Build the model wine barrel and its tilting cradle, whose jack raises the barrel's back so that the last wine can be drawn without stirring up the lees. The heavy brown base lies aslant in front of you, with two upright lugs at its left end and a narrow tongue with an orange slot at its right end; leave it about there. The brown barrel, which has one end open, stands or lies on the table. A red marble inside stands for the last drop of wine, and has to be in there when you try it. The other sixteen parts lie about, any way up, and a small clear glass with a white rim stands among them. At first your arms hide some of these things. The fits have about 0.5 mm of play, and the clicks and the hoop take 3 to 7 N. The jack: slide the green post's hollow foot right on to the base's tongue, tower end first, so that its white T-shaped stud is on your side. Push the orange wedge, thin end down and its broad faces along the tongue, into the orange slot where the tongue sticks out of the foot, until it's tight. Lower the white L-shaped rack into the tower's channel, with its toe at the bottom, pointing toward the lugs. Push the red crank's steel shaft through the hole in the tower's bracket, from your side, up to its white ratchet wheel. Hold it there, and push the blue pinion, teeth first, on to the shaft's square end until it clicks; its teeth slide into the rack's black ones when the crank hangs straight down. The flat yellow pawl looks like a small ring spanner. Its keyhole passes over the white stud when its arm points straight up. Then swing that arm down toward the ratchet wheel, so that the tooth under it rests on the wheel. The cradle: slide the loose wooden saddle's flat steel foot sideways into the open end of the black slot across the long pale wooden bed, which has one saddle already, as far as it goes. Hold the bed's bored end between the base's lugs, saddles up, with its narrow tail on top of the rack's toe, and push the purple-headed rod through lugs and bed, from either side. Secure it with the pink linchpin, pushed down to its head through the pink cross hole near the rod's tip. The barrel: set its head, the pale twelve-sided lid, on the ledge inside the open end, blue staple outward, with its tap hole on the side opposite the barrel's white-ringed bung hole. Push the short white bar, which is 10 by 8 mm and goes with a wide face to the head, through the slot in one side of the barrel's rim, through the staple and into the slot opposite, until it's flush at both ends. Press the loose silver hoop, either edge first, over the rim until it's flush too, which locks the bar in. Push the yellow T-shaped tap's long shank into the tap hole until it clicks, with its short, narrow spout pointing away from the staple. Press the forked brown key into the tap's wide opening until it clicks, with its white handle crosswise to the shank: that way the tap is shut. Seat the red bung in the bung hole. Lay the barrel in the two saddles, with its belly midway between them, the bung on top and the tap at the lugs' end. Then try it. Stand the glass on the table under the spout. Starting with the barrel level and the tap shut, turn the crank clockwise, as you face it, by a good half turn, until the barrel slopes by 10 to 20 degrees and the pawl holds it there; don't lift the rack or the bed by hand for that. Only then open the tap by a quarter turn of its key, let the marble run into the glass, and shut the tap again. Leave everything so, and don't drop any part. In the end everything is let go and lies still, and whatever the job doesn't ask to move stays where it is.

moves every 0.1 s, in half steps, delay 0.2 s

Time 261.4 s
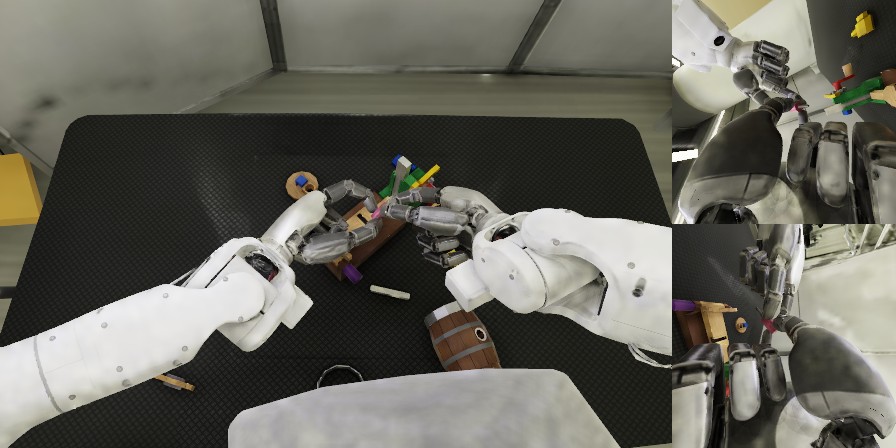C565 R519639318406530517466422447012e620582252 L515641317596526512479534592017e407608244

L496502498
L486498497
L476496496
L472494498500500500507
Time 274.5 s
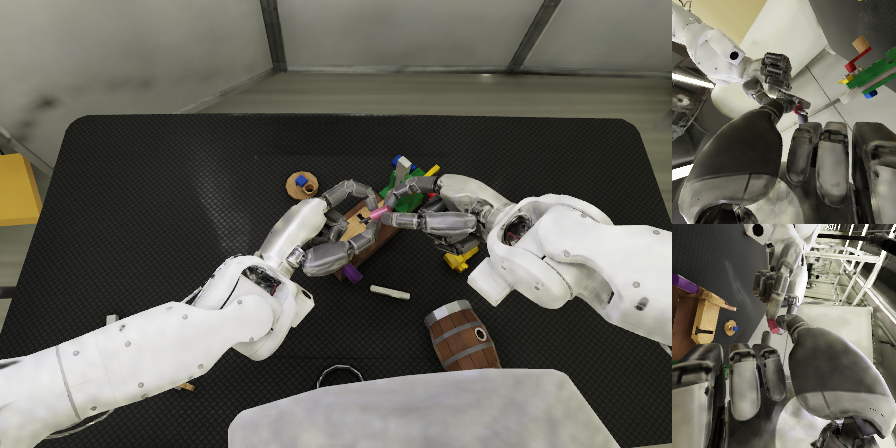C565 R519639317407535498479441422021e623589248 L516640317596520519480503598012e409612243

R496500502500500500487
R498498500500500500490
R500498498500500500491
R500500500500500500491
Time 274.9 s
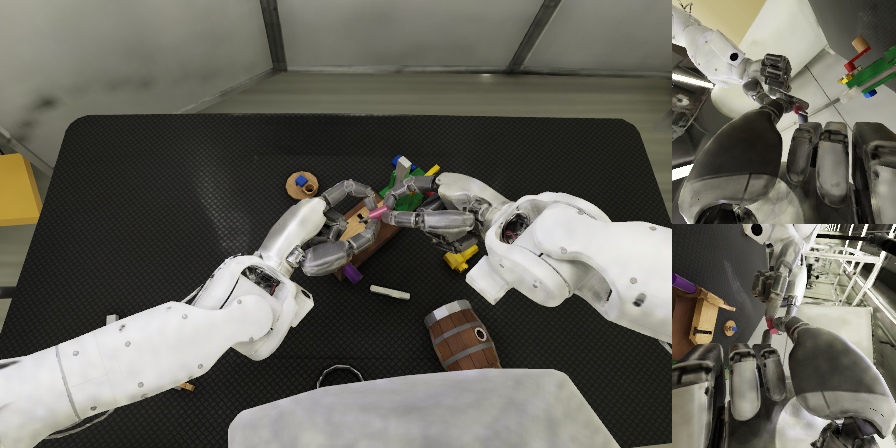C565 R519638317407535498479440422012e622587249 L515640317596520520480503598012e409612243

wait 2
L500500502500500500514
L498500502500500500507
L498502500500500500512
L496504500500500500507
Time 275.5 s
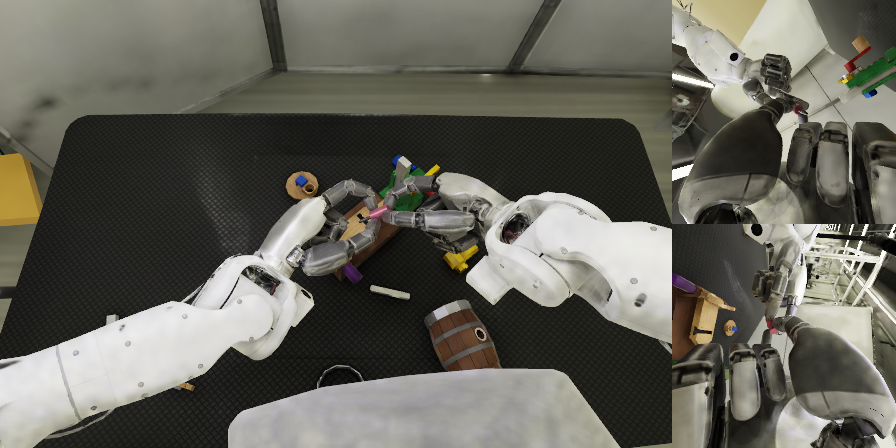C565 R519638317407535498479441422012e622587249 L515640317596520519480502598014e409612243

L494504499
L494504499
L484500499
L476498496
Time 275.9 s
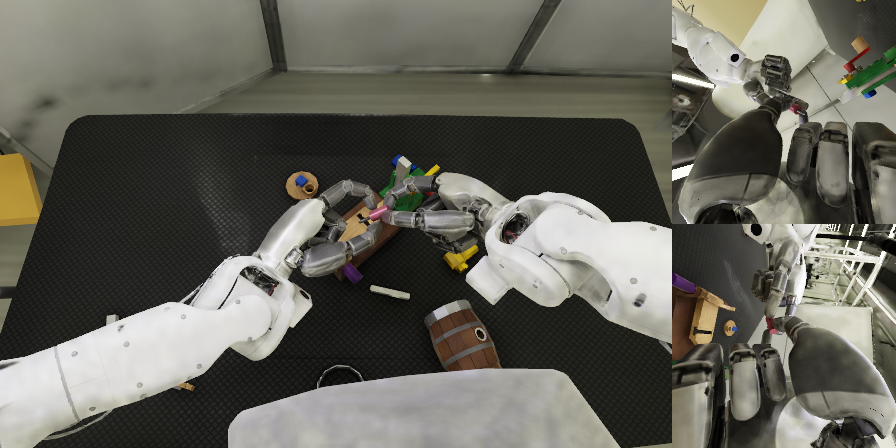C565 R519638317407535498479441422011e622587249 L515641317596520519480502598021e409612243

L472496498500498500507
L472496496498498500507
L470496495
L472496496
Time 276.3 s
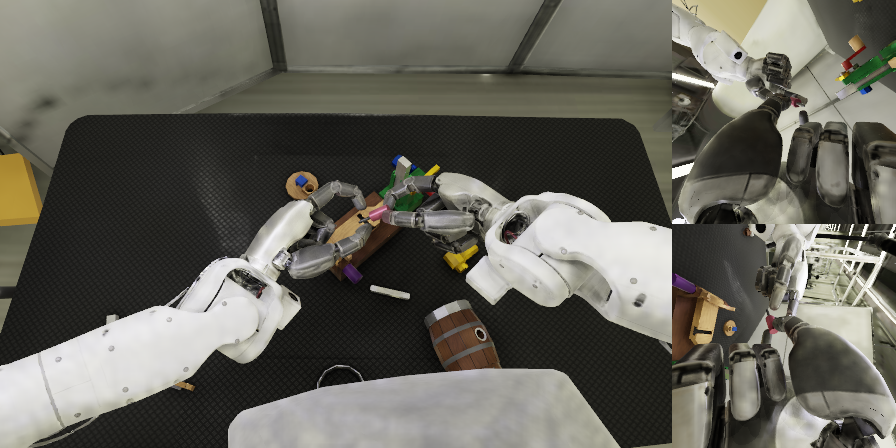C565 R519638317407535498479441422011e622587249 L511640316596520519480503598025e406611240

L484498499
L494454501
L498406502
L496436504
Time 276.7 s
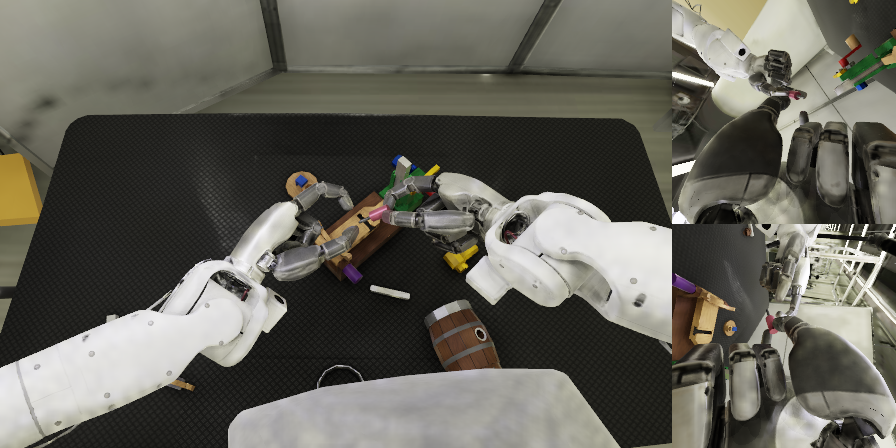C565 R519638317407535498479441422011e622587249 L507638315596521519480503598027e403608238

L496486502
hold
hold
hold
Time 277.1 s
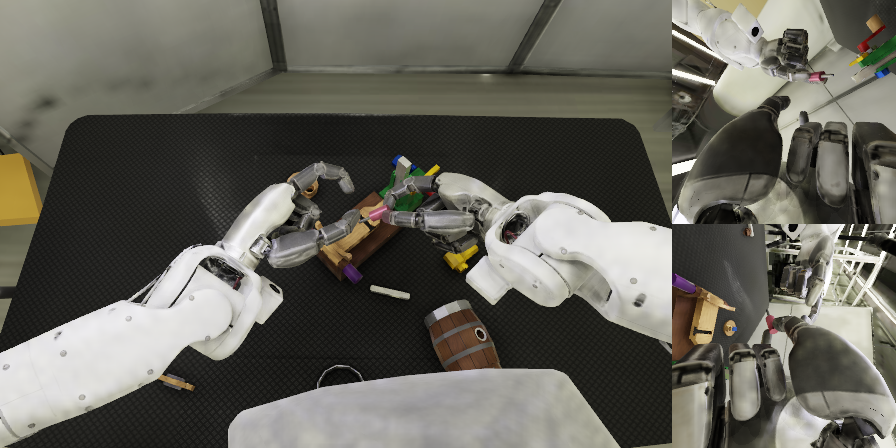C565 R519638317407535498479441422011e622587249 L506628315596520519480503598027e401604237

L493504509502500502500e500504498
L473512534507500507500e502514496
L447524560511498511500e503524490
L415544579511496517500e503534484
L382564584506494523500e504538478
L355582576500490526500e504538472
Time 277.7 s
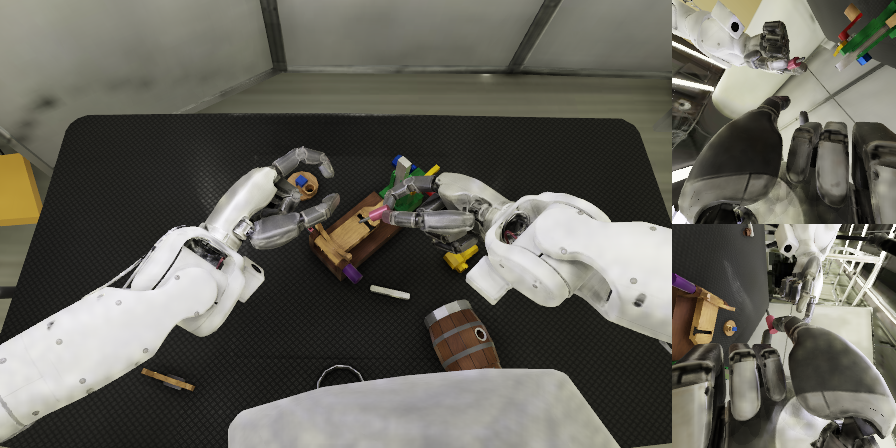C565 R519638317407535498479441422011e622587249 L500630322595524521479497598027e401607236

L342592556492486523500e503536470
L349592533486486519500e503532470
L374580513485490515500e502526476
L422550501489494509500e501514484
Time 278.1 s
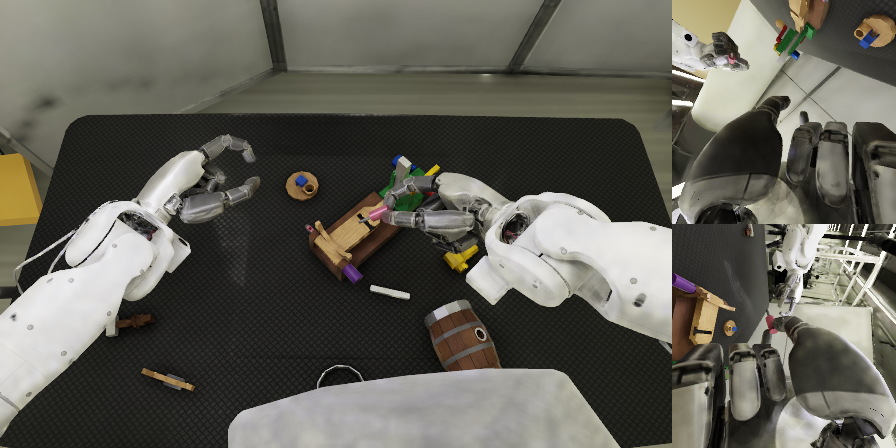C565 R519638317407535498479441422011e622587249 L466649339586543528472494596027e402615230

L472518498e501506494
L496502500
hold
hold
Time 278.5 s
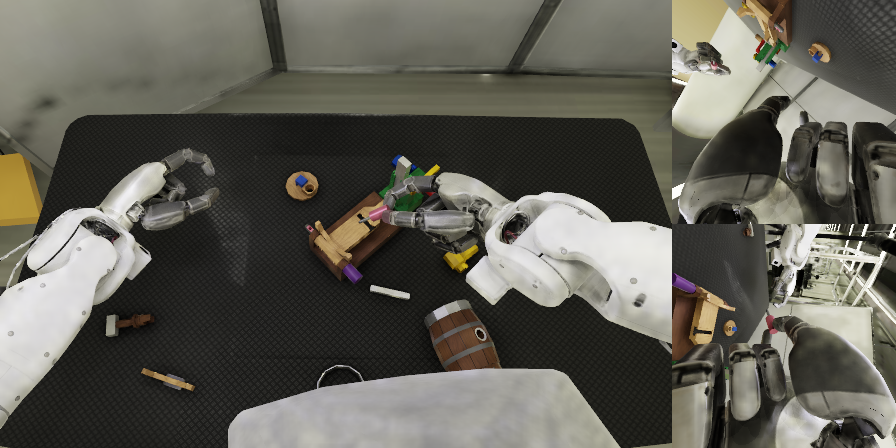C565 R519638317407535498479441422011e622587249 L453658340582549528468498595027e403618227

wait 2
R496502500500498498492e498500502
R488508503507492493492e489502511
R477518506513484487492e478506522
R465528509518476479492e467510533
R457536512520470474492e456514540
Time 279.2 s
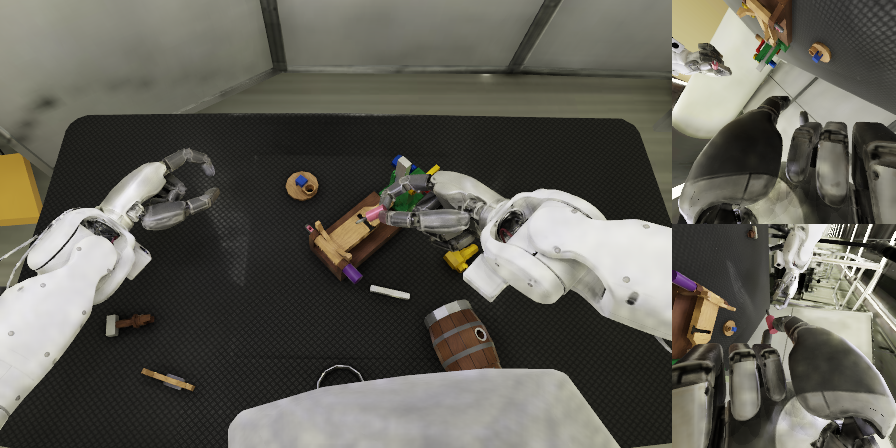C565 R517640318408539495481444419011e620588251 L453658340582549528468498595027e403618227

R451544514525466468492e448516544
R450552516527464464492e440520545
R448556516527462462492e434522542
R450556518528464460492e430526540
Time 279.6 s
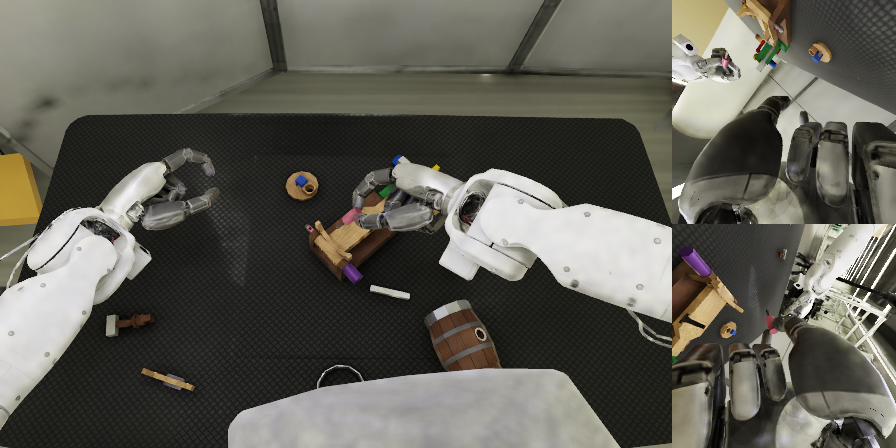C565 R508648321421560484491463408011e611591259 L453658340582549528469498595027e403618227

R452556520528468460492e429526534
R458552522525472462492e429526528
R462546523523476466492e434524522
R468538521521482470492e440522517
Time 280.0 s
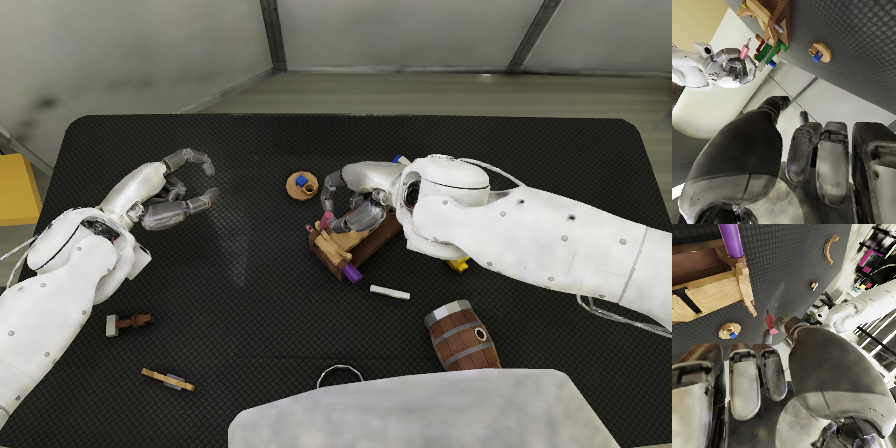C565 R498660325447583482507483402011e596596267 L453658340582549528469498595027e403618227

R475528516518486474492e451518510
R483520513514490479492e463514507
R489512509507494489492e478508504
R496504504e492504501
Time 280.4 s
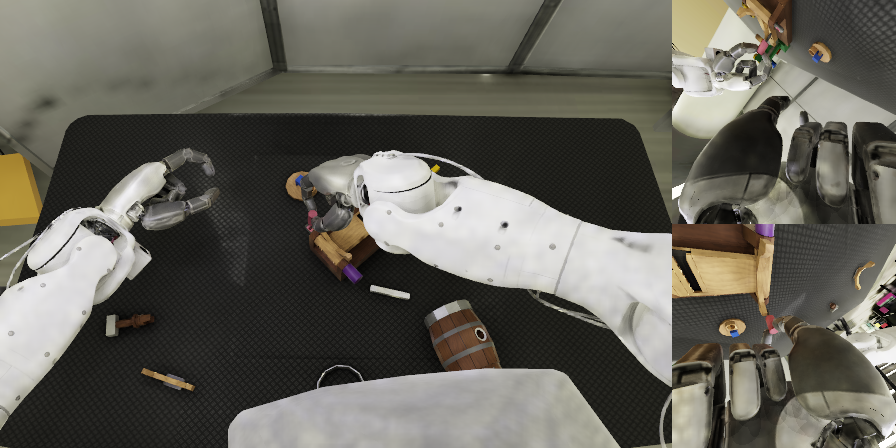C565 R493667330469594490518495402011e585600270 L453658340582549528469498595027e403618227

hold
hold
hold
hold
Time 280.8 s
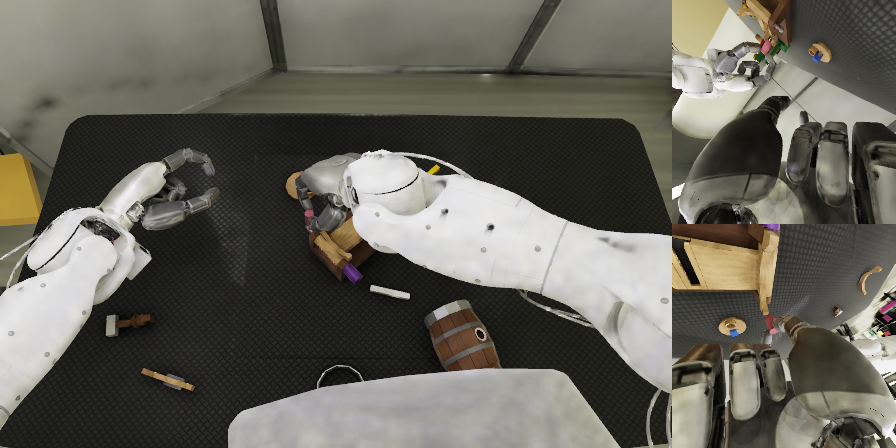C565 R491668330472596491520496402011e582601271 L453658340582549528469498595027e403618227

R502504500502502500492
R502506500
R502508500504502500492
R500506502
R500506500
R500506500
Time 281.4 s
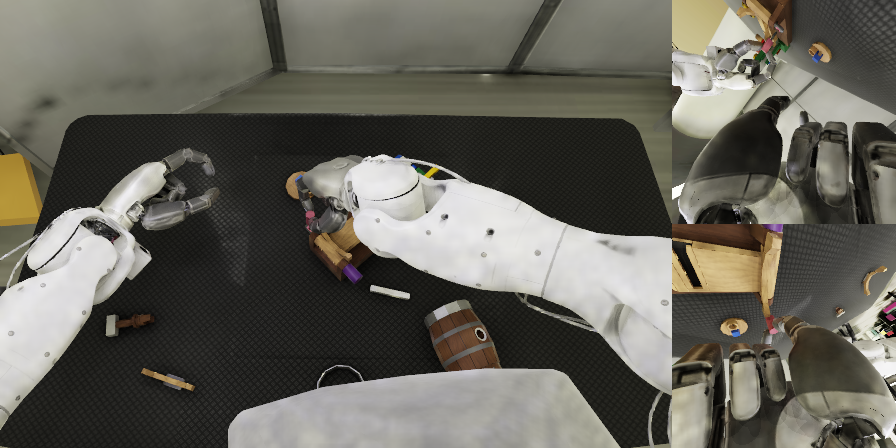C565 R492669330472596493519498402011e583602270 L453658340582549528469498595027e403618227

R500506500
R498504500
R498506500
R498506500e496490504
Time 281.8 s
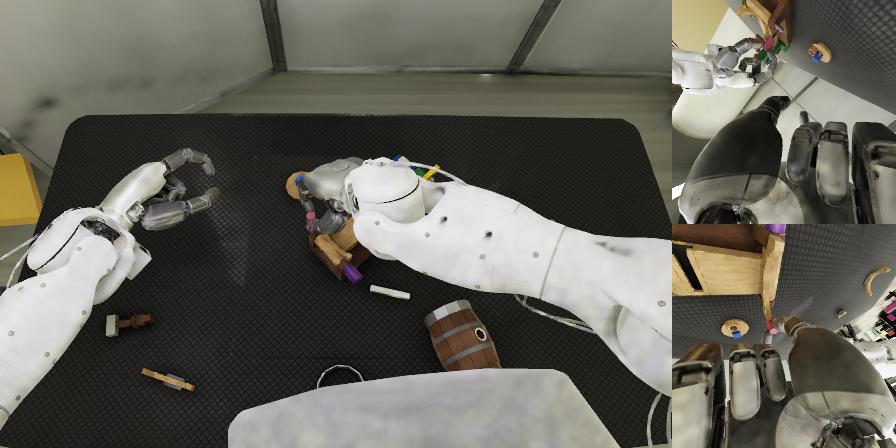C565 R492670330472596493518498402011e583602270 L453658340582549528469498595027e403618227

R500508500e496488504
hold
R500504500
R500506500
